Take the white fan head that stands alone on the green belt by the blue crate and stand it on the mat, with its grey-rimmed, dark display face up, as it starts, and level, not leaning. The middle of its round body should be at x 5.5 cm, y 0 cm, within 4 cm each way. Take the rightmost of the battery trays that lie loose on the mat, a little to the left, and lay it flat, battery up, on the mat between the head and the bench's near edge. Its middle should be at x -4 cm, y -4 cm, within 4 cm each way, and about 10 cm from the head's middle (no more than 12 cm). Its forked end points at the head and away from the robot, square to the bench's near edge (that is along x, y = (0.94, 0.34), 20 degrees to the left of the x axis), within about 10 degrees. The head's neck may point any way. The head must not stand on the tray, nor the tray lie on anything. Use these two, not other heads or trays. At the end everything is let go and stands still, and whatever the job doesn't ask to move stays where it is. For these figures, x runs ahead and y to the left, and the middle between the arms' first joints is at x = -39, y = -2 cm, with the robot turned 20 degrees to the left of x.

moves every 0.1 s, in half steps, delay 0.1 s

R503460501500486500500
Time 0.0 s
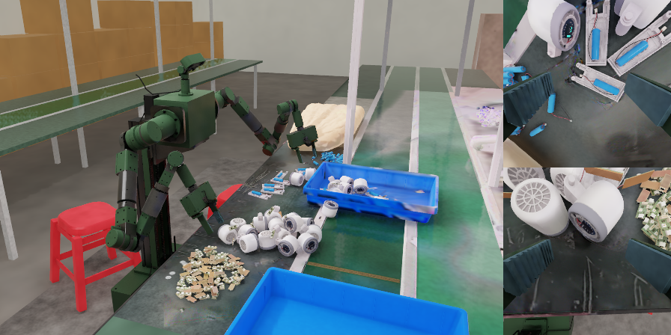C520 R471693620549585480463499407086e400694595 L579688795527596489414519453086e537680854

R508418504501472497500 L496502501
R527402509502468495500e598428436 L496502501
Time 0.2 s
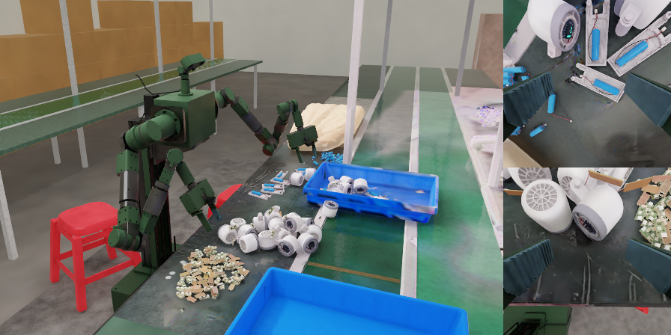C520 R470688621550585484470499404086e405692593 L579688795527596489414519453086e537680854

R545400513502466495500e595404424
R562408517500464496500
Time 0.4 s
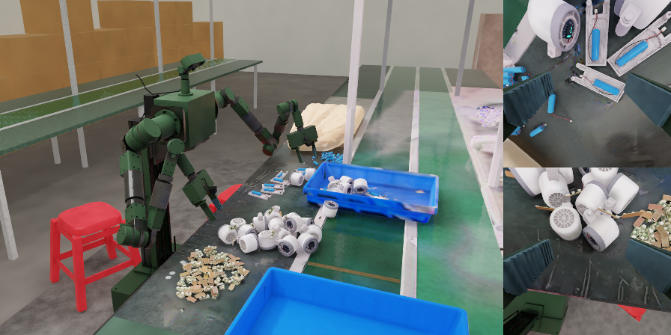C520 R474678622552585491483500401086e415684586 L579688795527596489414519453086e537680854

R573416524502464495500
R579420528502466495500e579432477
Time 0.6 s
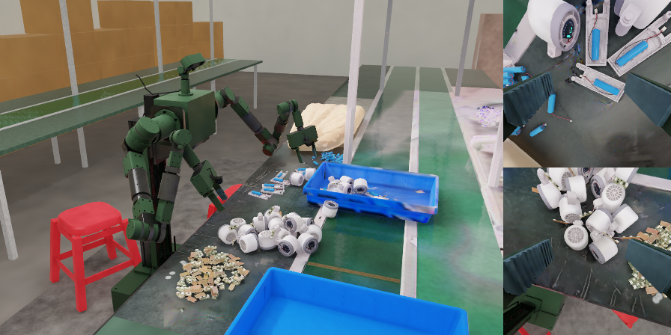C520 R480669623554584499496501400086e425676582 L579688795527596489414519453086e537680854

R581422529502466495500e562424472
R549454516501480497500
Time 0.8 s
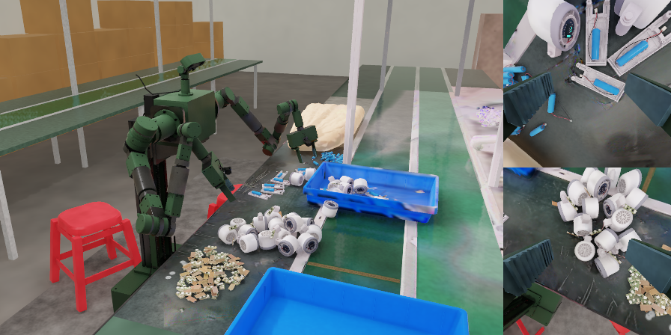C520 R489661627555583507510502401086e433670580 L579688796527596489414519453086e537680854

R514486503
hold
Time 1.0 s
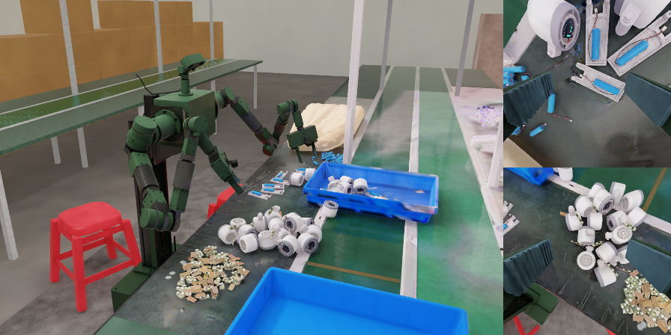C520 R493657627555583510516501401086e436666579 L579688796527596490414519453086e537680854

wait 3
R505498502e503502503
R516492503504498499500e508502505
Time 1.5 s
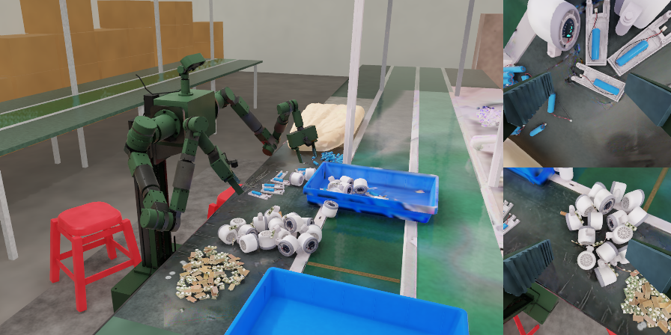C520 R493657628555583510516502401086e436666579 L579688796527596490414519453086e537680854

R531484503505492496500e516502509
R544478503505490496500e525502514
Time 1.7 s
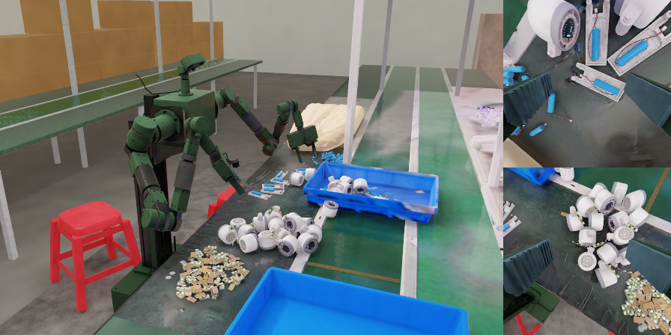C520 R495656628555583512517503402086e437666580 L579688796527596490414519453086e537680854

R556474502507488495500e533502520
R570470504509486495500e537504525
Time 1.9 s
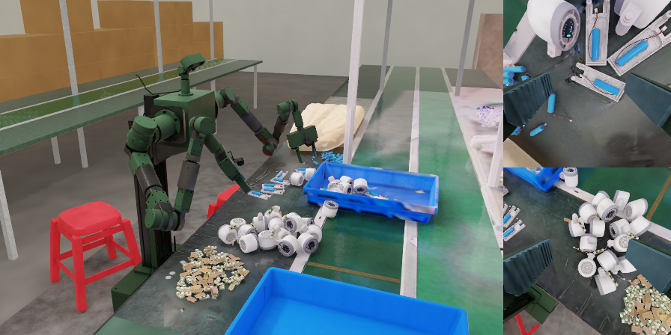C520 R500654628555582516522505403086e440667581 L579688796527596490414519453086e537680854

R579470505511484494500e543502529
R587472504510482492500e547504534
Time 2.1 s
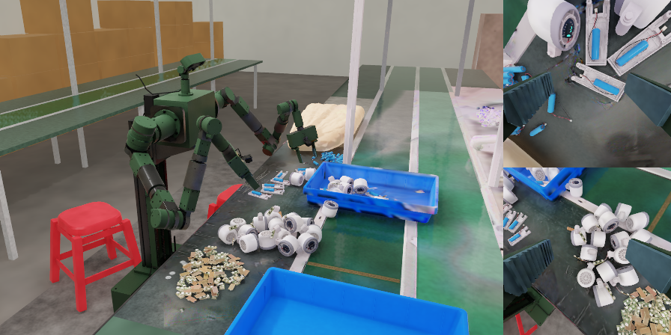C520 R508651629556580522528507404086e444667584 L579688796527596490414519453086e537680854

R595476503507482491500e550502537
R601482503506480493500e554498542
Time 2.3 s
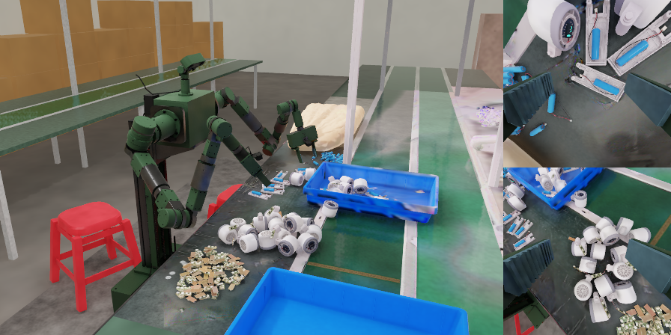C520 R518648629557577529535509407086e449667588 L579688796527596490414519453086e537680854

R605490506506480493500e555496546
R608500509506480493500e555498550
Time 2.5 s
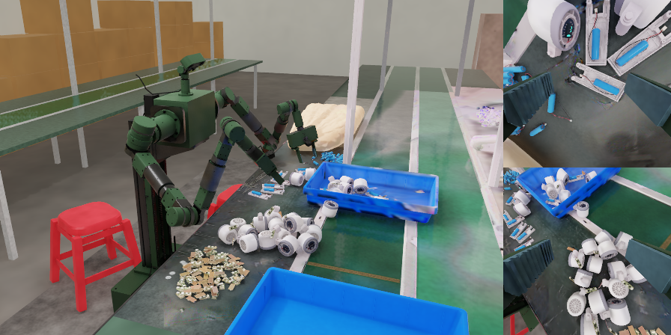C520 R529646629556575535542510410086e455667592 L579688796527596490414519453086e537680854

R607512513502478495500e554496553
R606526520500476496500e553494555
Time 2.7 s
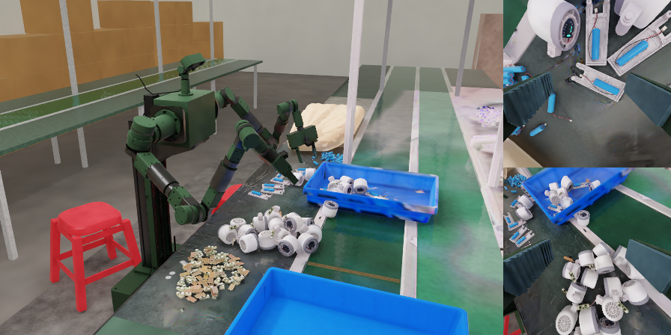C520 R541647629555573540550510414086e461667598 L579688796527596490414519453086e537680854

R601536524501478497500e551492556
R594546533497476499500e550490558
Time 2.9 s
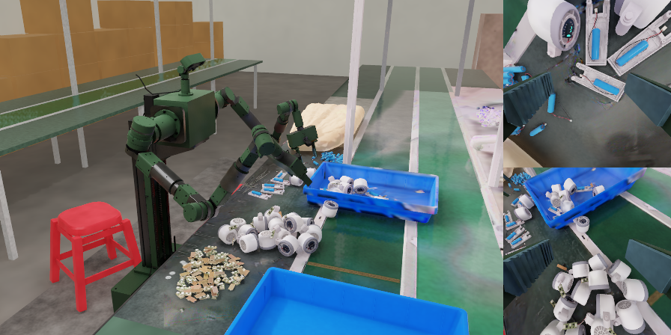C520 R552650631553572545558509419086e467666603 L579688796527596490414519453086e537680854

R586556543495474498500e545490558
R578564548496476500500e541490557
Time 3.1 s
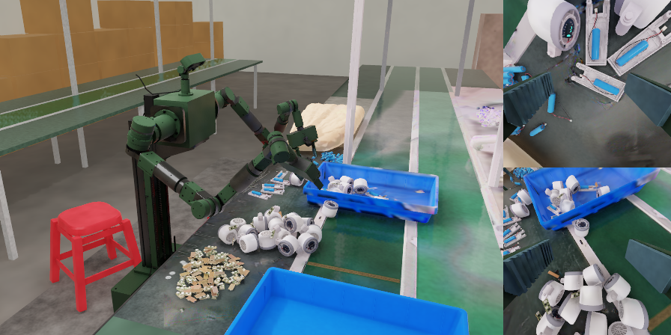C520 R562656635549572549565507425086e472665609 L579688796527596490414519453086e537680854

R567568554494476500500e538488556
R555568556492474501500e535486553
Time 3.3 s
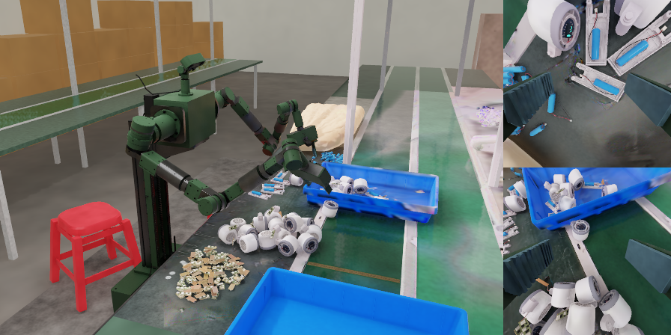C520 R570663640544573552572505431086e476664615 L579688796527596490414519453086e537680854

R543568559493474503500e532486550
R532564558492476501500e526488546
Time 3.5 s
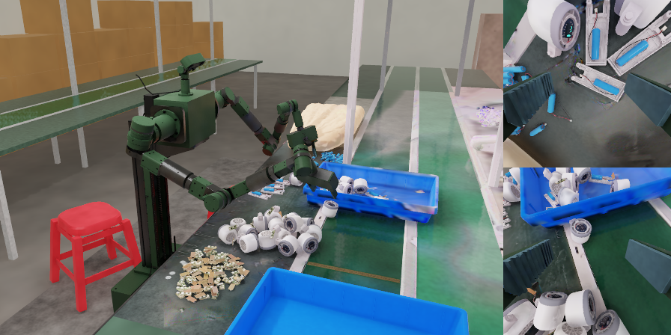C520 R575671645539575554579503438086e480662621 L579688796527596490414519453086e537680854

R524560553494478500500e520490542
R517552547494480502500e518490536
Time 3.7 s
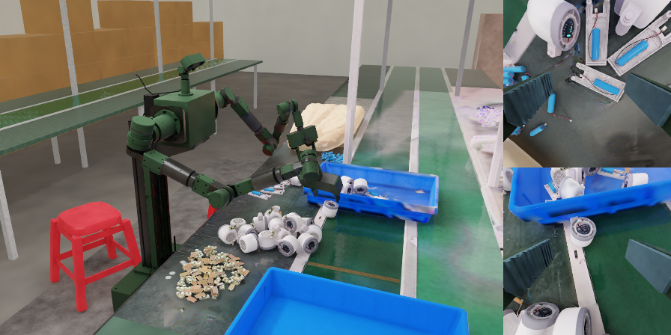C520 R579678651534577555584502446086e482661626 L579688796527596490414519453086e537680854

R510540539494484502500e514492527
R507528530496490501500e508496521
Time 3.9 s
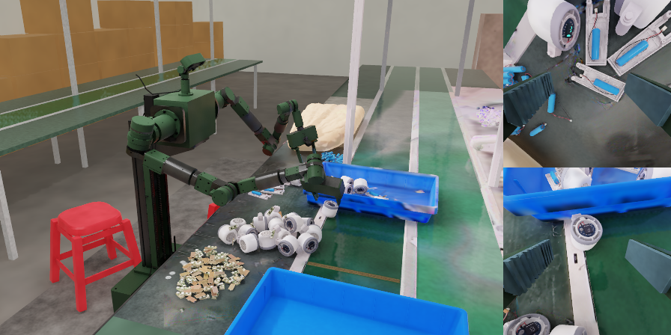C520 R580683656529578555587501452086e484660629 L579688796527596490414519453086e537680854

R504516518498494501500e504500511
R501506508e501500504
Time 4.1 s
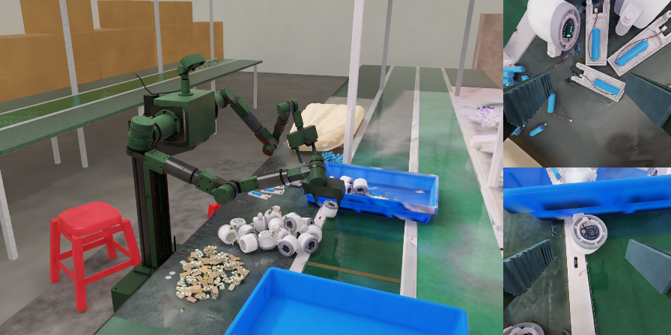C520 R581686658527579555589501454086e485659631 L579688796527596490414519453086e537680854

hold
hold
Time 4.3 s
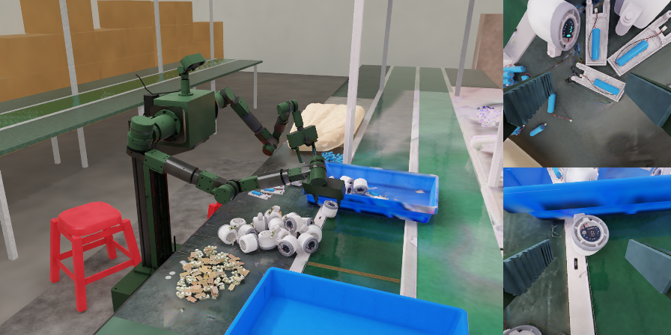C520 R581686659527579555589501455086e485659631 L579688796527596490414519453086e537680854

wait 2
R505508507
R507516512
R506518517
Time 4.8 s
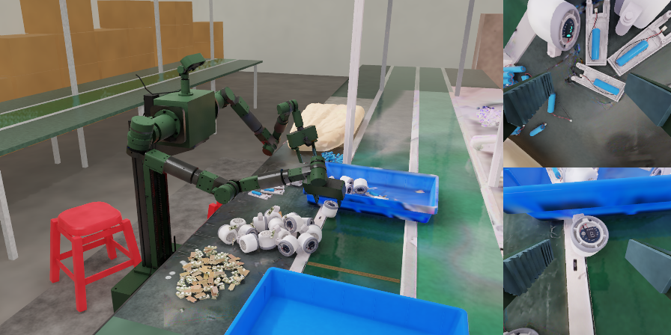C520 R582687660527579555589501455086e485659632 L579688796527596490414519453086e537680854

R506518517
R507518514
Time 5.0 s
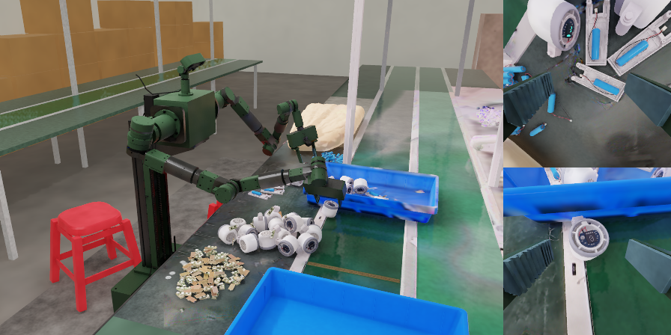C520 R583688661528579555589500455086e485659633 L579688796527596490414519453086e537680854

R507518514
R507518514
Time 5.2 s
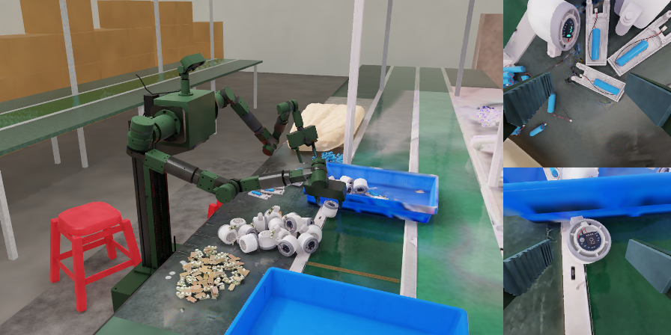C520 R583690663528579555589500455086e486659634 L579688796527596490414519453086e537680854

R507520514e499508522
R507520514e499508522
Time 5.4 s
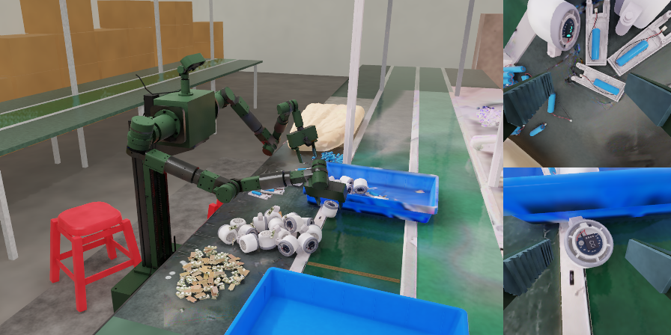C520 R584692664528579555589500455086e486660635 L579688796527596490414519453086e537680854

R506520515
R504516511
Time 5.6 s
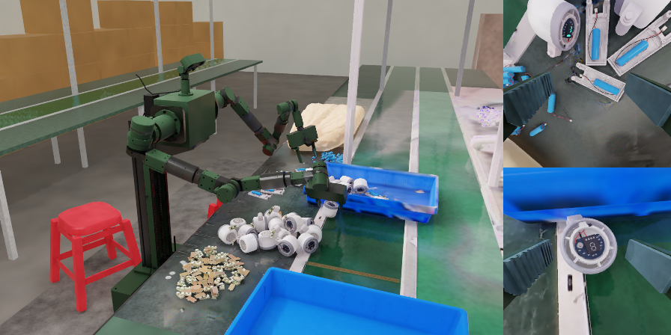C520 R585694666527579555589500455086e486660637 L579688796527596490414519453086e537680854

R503514509
R502506506499500498460
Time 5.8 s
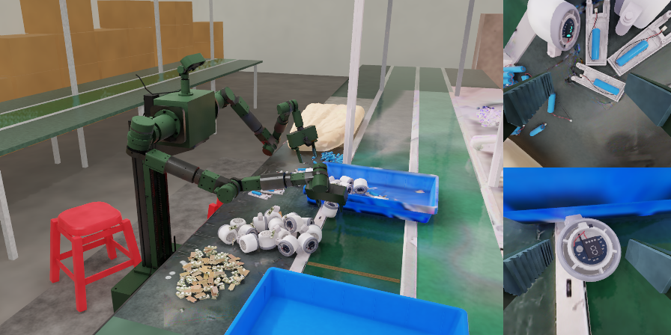C520 R586696667527579555589500455086e486660638 L579688796527596490414519453086e537680854

R501502502499500498460
R500502500500500500460
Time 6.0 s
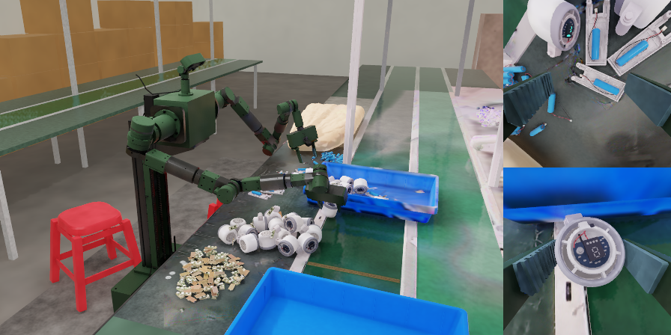C520 R586697667528579555589500455067e486661638 L579688796527596490414519453086e537680854

R500500500500500500460
R500500500500500500460
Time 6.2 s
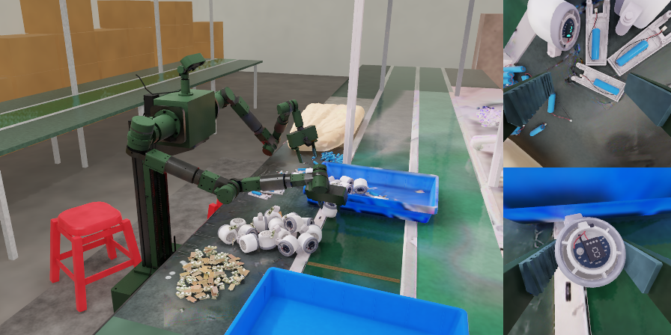C520 R586697667528579555589500455064e486661638 L579688796527596490414519453086e537680854

R500500500500500500460
R497490491
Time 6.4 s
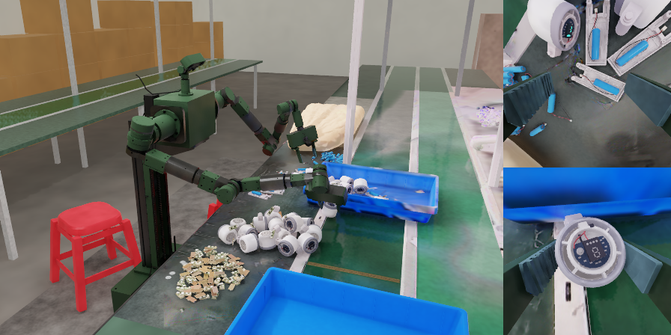C520 R586697667528579555589500455064e486661638 L579688796527596490414519453086e537680854

R491480482
R490472478
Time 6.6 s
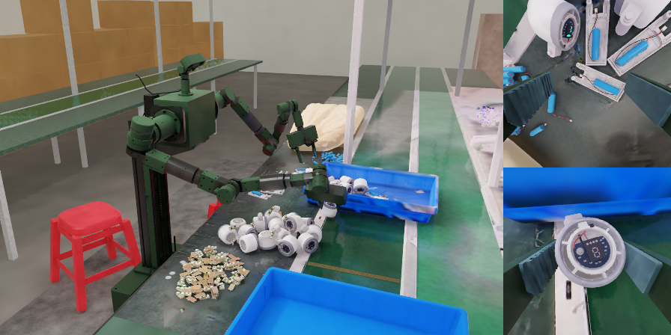C520 R585696666528579555589500455064e486661638 L579688796527596490414519453086e537680854

R492470478
R493462481
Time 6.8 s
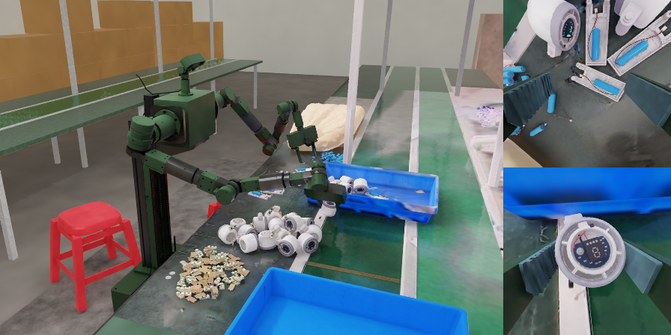C520 R584694664527579555590500456064e485661636 L579688796527596490414519453086e537680854

R494454485
R497472493
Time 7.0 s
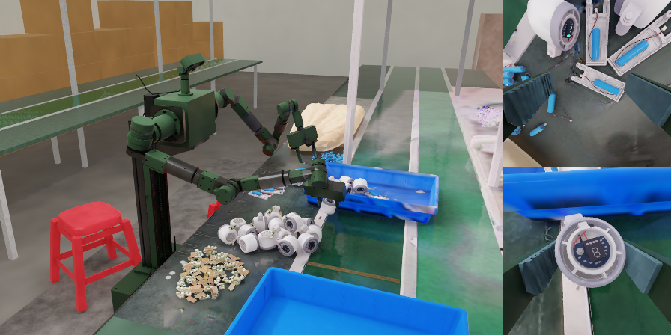C520 R583689662527579555590500456064e486660635 L579688796527596490414519453086e537680854

R499492498e503498507
Re502500510
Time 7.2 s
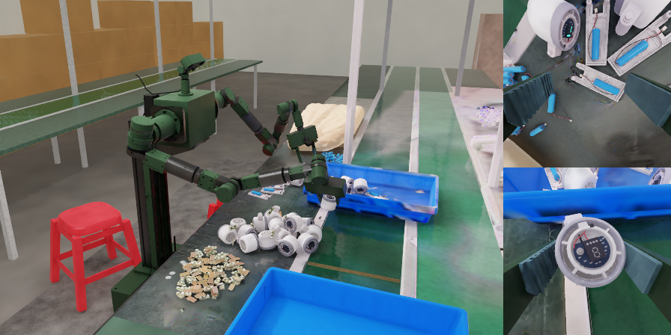C520 R583686661528579555589499455064e486658635 L579688796527596490414519453086e537680854

hold
hold
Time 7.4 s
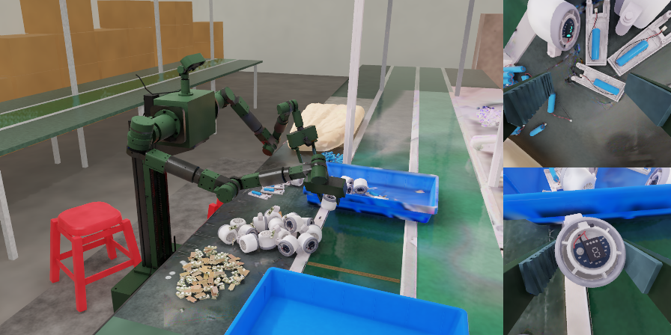C520 R583686661528579555589500455064e486658635 L579688796527596490414519453086e537680854

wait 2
R502496493499502498490e499500496
R510486475496508495490e495502487
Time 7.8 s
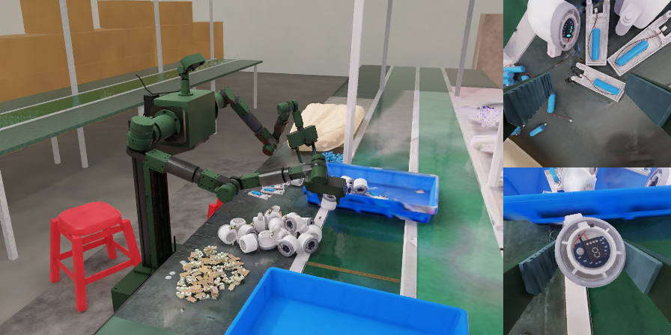C520 R583685661528579555589499455064e486658635 L579688796527596490414519453086e537680854

R519472454494514489490e491504471
R522456438489518483490e485508459
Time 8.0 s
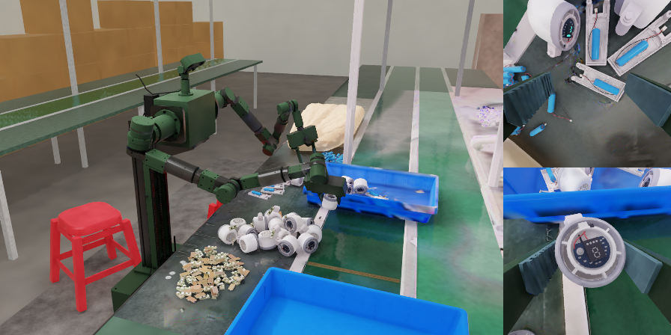C520 R584684658532579552588496452064e486659633 L579688796527596490414519453086e537680854

R521446430488522479490e479510448
R515438432486522475490e472510438
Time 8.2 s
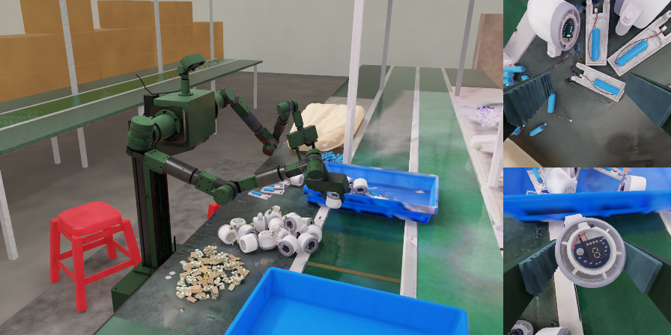C520 R587678651542578546583488446064e484660628 L579688796527596490414519453086e537680854

R506432442486520473490e467510429
R492436460486516475490e461510425
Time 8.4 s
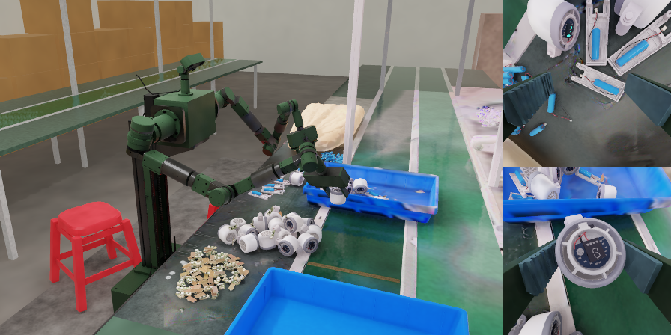C520 R588670644553576538577477440064e481661621 L579688796527596490414519453086e537680854

R475448484486510475490e454510421
R459466511490504478490e447510420
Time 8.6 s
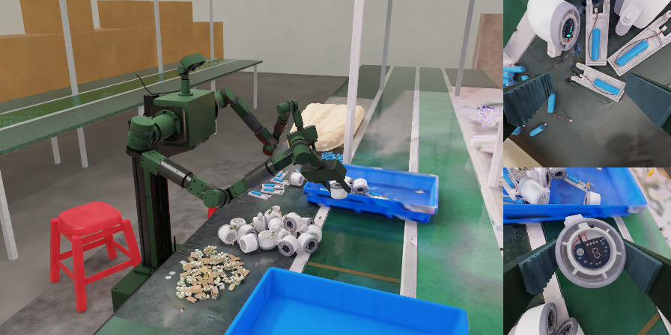C520 R587663642562572532570467437064e476662613 L579688796527596490414519453086e537680854

R440492535494498485490e440506420
R421520553497492491490e436504419
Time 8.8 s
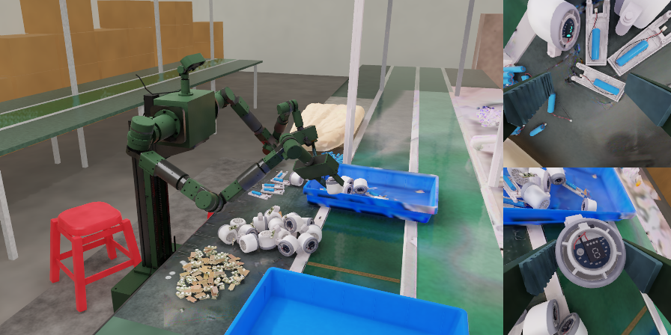C520 R582661644567568529567460438064e470663605 L579688796527596490414519453086e537680854

R402548569499488498490e432504425
R384570573502486506490e431500430
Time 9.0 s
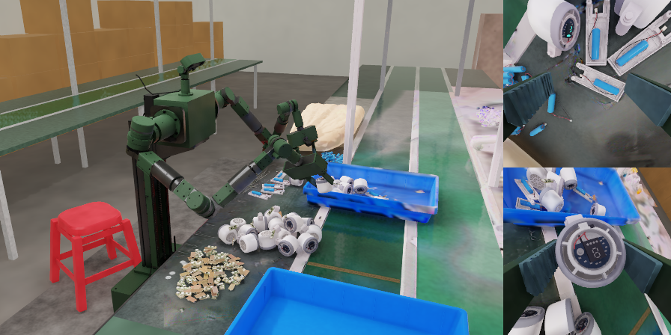C520 R572664652568566531569458441064e463663596 L579688796527596490414519453086e537680854

R373584571504486511490e431498436
R363592568506486517490e432496444
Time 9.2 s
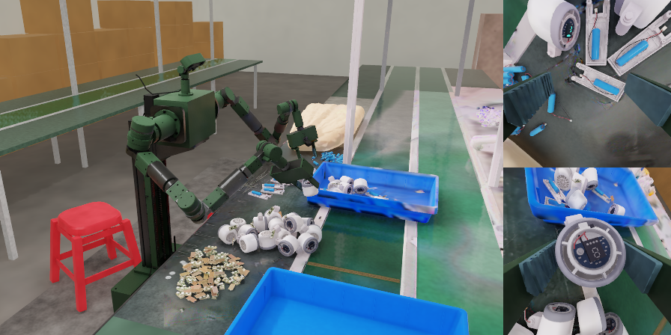C520 R559672660564568536573461444064e456663589 L579688796527596490414519453086e537680854

R363588557508488521490e439496452
R371578548508490522490e445494461
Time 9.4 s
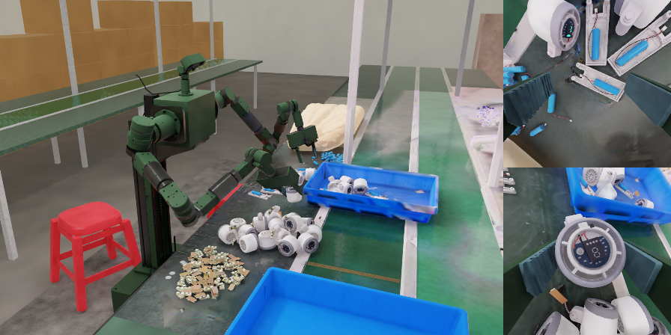C520 R544682668557571541578468447064e449663583 L579688796527596490414519453086e537680854

R388564538508492521490e455496470
R415546525506494515490e464496477
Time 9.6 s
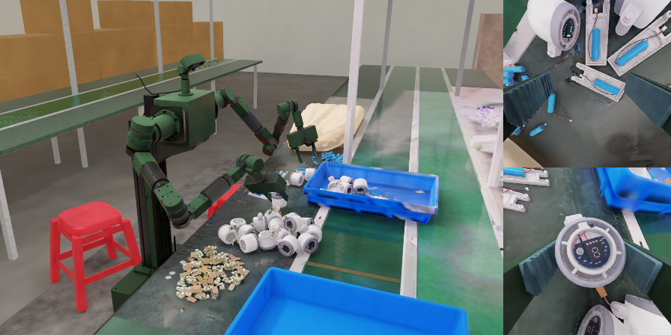C520 R530690673549574546583476449064e444662580 L579688796527596490414519453086e537680854

R452526514503498507490e480498486
R484508504e492500495
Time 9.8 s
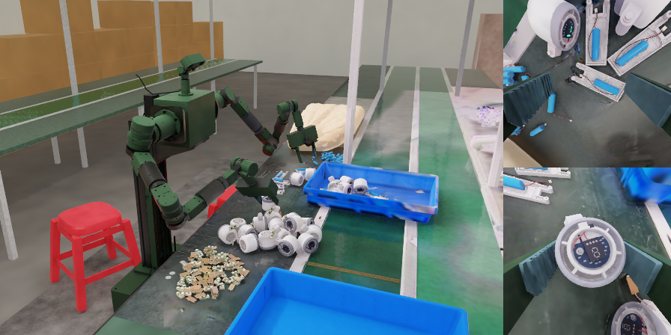C520 R522694676545576548585481450064e441662578 L579688796527596490414519453086e537680854

hold
hold
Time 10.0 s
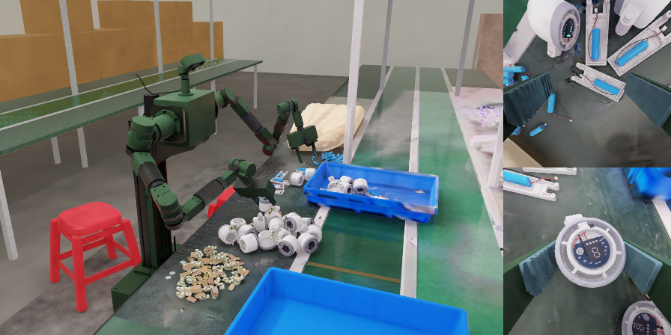C520 R521695676544576548585482450064e440662577 L579688796527596490414519453086e537680854

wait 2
R500508500
R500516500
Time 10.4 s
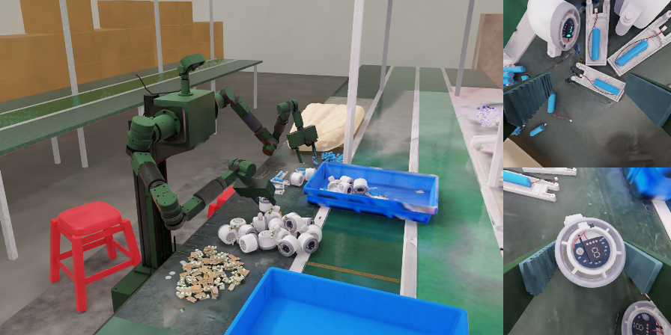C520 R521695676544576548585482450064e440662577 L579688796527596490414519453086e537680854

R500512500e488540519 Le511472536
R500504500e490548525 Le514462550
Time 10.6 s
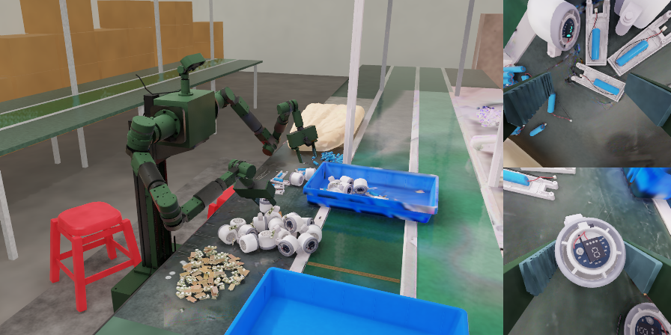C520 R521696676545576548585482450064e439664578 L579688795527596489414519452086e538679855

R497502503503500501524 L501500504
R498502501501500502524 L500500500
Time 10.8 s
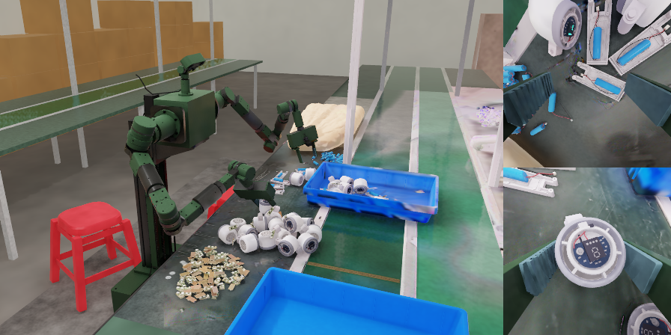C520 R521697676544576548585483450067e438668580 L579688796527596490414520452086e539676859

R500502500500500500517
hold
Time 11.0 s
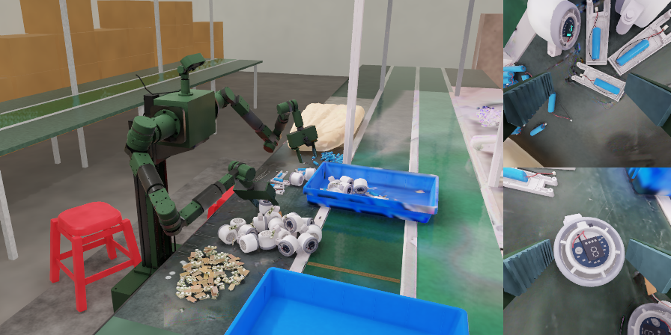C520 R521697676544576548585483449087e438669581 L579688796527596490414519453086e539676858

hold
hold
